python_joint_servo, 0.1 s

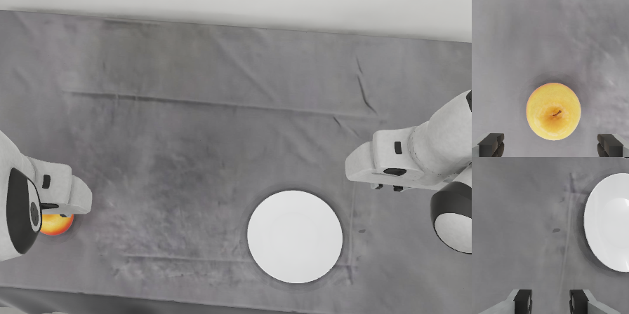R joints -92 47 73 -154 -66 144 -93, 377 -235 92, 0 22 -98, 4 97 22, 30. L joints 48 2 -27 -164 6 166 60, 332 372 97, -1 1 -100, 0 -100 -1, 76. Camera 60 38 951, 40 0 -92, -1 -100 0
right.servo_j([-1.612, 0.813, 1.273, -2.680, -1.160, 2.514, -1.623])
right.gripper.move(0.030)
left.servo_j([0.842, 0.033, -0.474, -2.863, 0.105, 2.890, 1.050])
left.gripper.move(0.076)

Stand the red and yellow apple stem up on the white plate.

right.servo_j([-1.610, 0.797, 1.282, -2.671, -1.151, 2.494, -1.624])
right.gripper.move(0.031)
left.servo_j([0.840, 0.054, -0.470, -2.853, 0.113, 2.899, 1.046])
left.gripper.move(0.078)
